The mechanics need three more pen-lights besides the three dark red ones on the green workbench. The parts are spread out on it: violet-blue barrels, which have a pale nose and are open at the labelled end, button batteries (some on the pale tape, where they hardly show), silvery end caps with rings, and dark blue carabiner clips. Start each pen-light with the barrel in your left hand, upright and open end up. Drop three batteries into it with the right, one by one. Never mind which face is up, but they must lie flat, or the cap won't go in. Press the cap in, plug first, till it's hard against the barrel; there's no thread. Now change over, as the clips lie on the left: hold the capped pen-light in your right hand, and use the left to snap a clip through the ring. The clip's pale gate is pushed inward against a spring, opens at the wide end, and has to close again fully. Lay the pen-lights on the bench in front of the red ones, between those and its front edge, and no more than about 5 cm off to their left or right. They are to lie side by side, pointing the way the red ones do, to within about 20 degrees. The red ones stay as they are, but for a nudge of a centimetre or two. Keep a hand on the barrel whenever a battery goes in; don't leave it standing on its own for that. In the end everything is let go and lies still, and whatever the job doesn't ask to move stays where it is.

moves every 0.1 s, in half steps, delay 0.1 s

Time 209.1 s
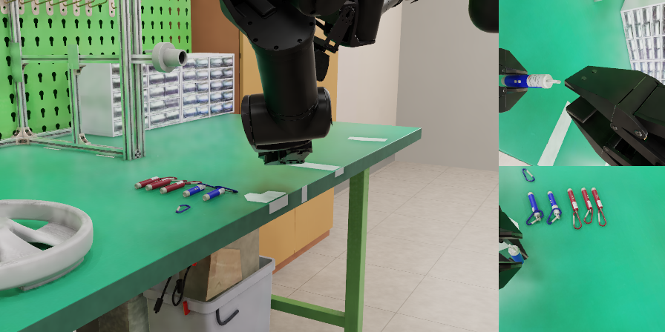C512 R513540547452587499563536569026e595467610 L512560546488538592599499513013e515481430

R513504513507476526500 L491496501501518502490
R513506513506478525500 L494496501501518502490
R514506515507478524500 L492496502501518502490
R510508508509478525500 L495496503501520502490
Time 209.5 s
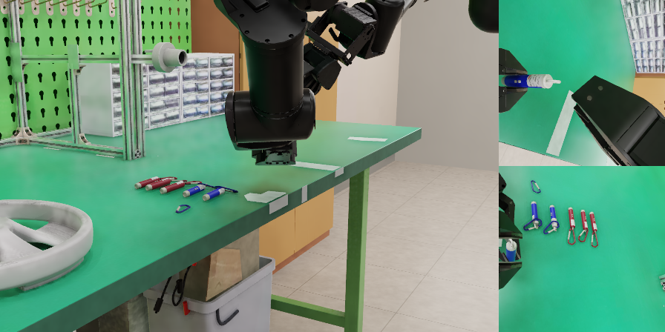C512 R514539548437577493544543579026e602467614 L512560545499537593600499501013e514480430

R506512506507478526500 L493496504501518502490
R504516502506476525500 L493496504503518501490
R504518507507478524500 L495496503503518501490
R503516505507478524500e529520506 L493496504501518502490
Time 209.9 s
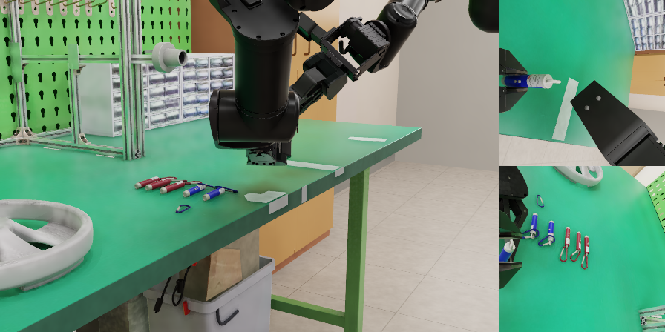C512 R514540548423561482516545588026e608468617 L512560545515537592599498485013e513480433

R503518505506478525500e528524504 L494494506501518502490
R501518506506480525500 L494494506503518501490
R503518505507480524500 L493494504503518501490
R502518503507478526500 L493494504501518502490
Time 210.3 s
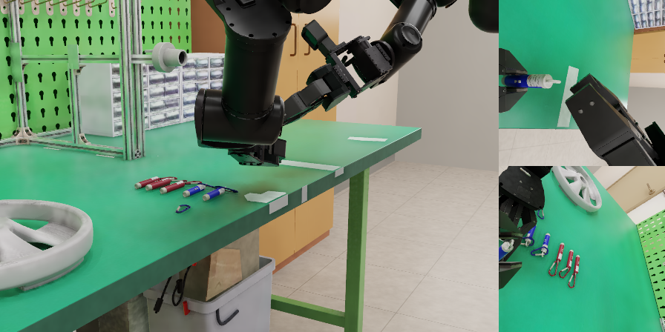C512 R514541548416546470491542590026e613471618 L513560545528536589596498471013e512480436

R500518504507478526500 L491494505501518502490
R502520503507478524500 L493492507503518501490
R502516499506478525500 L493494507503518501490
R500516500507478526500 L494494506501518502490
